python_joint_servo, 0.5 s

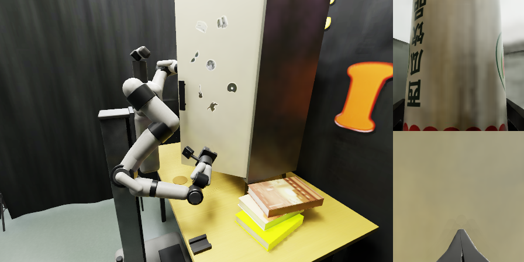R joints 50 16 28 -129 6 -74 -64, 254 -137 271, 50 85 14, 30 -32 90, 0. L joints 40 148 101 -127 -21 -24 -36, 429 -61 451, 63 -44 -64, 57 82 0, 68. Camera -110 -893 672, 35 87 -34, 93 -37 0
right.servo_j([0.879, 0.278, 0.491, -2.246, 0.106, -1.300, -1.113])
right.gripper.move(0.000)
left.servo_j([0.703, 2.580, 1.763, -2.223, -0.364, -0.419, -0.631])
left.gripper.move(0.068)

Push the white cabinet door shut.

left.gripper.move(0.057)
